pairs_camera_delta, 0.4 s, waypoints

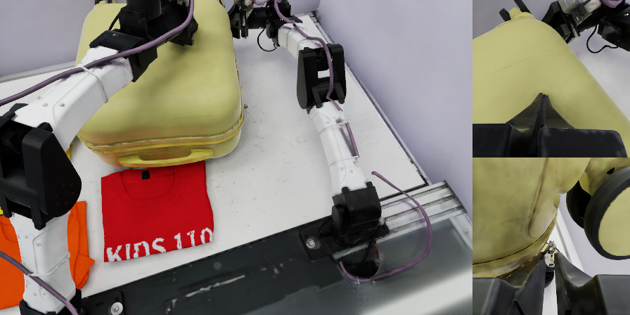R -54 -390 926, -100 2 4, -2 -99 15, 8. L -97 -308 712, 42 -62 66, 90 37 -22, 0. Camera 719, -1 -49 -87

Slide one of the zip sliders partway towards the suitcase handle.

R: position x=-1 y=-2 z=+9 rotation rx=-1.6 ry=+2.3 rz=+1.7 grip=+10 | L: position x=-5 y=+6 z=-5 rotation rx=-2.3 ry=-1.0 rz=-0.1
